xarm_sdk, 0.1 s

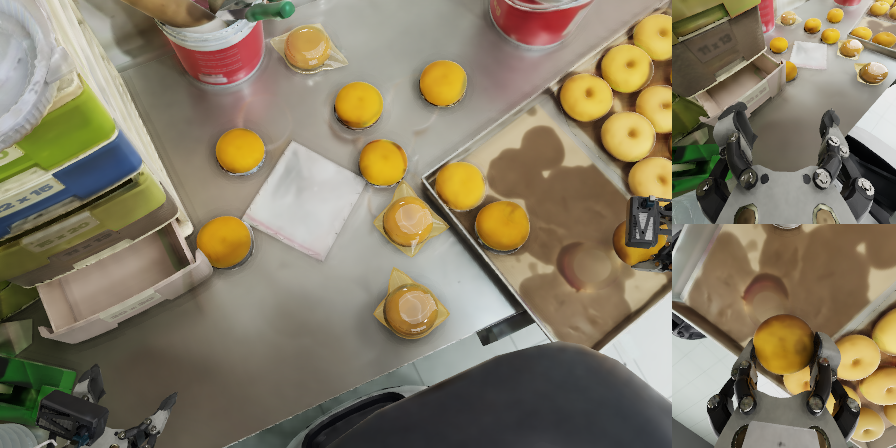R 220 -509 68, 24 35 -91, 82 -57 0, 74. L 329 247 178, 68 -62 -40, -67 -74 -1, 91. Camera 197 23 1001, 26 -12 -96, -42 -91 0
right.set_servo_cartesian([220.0, -509.3, 67.9, -179.9, -24.9, 55.0])
right.set_gripper_position(526)
left.set_servo_cartesian([328.9, 247.1, 177.5, -179.2, -66.5, -43.0])
left.set_gripper_position(642)

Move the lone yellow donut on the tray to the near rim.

right.set_servo_cartesian([221.9, -508.8, 69.0, -180.1, -25.2, 55.1])
right.set_gripper_position(503)
left.set_gripper_position(644)
